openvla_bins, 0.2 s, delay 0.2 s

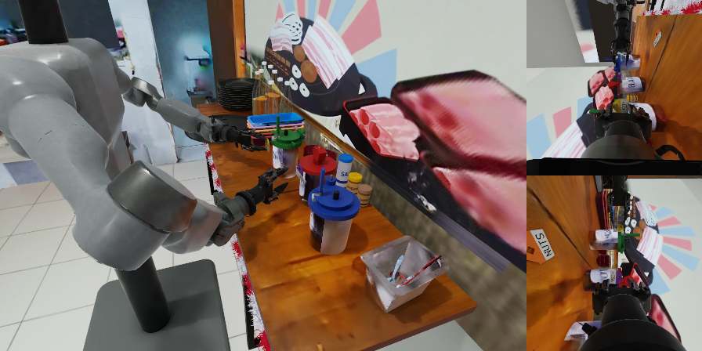R 74 4 843, 69 -39 61, -2 -85 -52, 58. L 7 -126 1041, 83 28 -48, 1 85 53, 47. Camera 590, -1 -85 -53

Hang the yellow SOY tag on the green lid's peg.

128 128 128 128 128 128 167 130 129 129 128 128 128 6
